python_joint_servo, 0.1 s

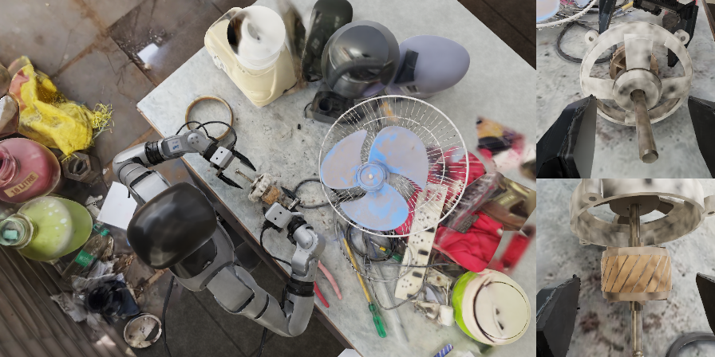R joints -17 -54 18 -29 16 11 60, 204 -49 47, 5 83 -56, 95 13 28, 75. L joints 7 51 0 -38 -34 18 -50, 185 49 64, 23 -94 -24, -97 -24 1, 57. Camera 150 -93 938, 9 11 -99, 75 -66 -1
right.servo_j([-0.304, -0.935, 0.313, -0.500, 0.281, 0.194, 1.042])
right.gripper.move(0.075)
left.servo_j([0.124, 0.895, -0.005, -0.655, -0.592, 0.305, -0.872])
left.gripper.move(0.057)

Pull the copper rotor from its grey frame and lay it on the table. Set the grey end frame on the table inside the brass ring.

right.servo_j([-0.321, -0.908, 0.355, -0.495, 0.243, 0.210, 1.020])
right.gripper.move(0.074)
left.servo_j([0.088, 0.872, -0.062, -0.654, -0.565, 0.330, -0.839])
left.gripper.move(0.056)
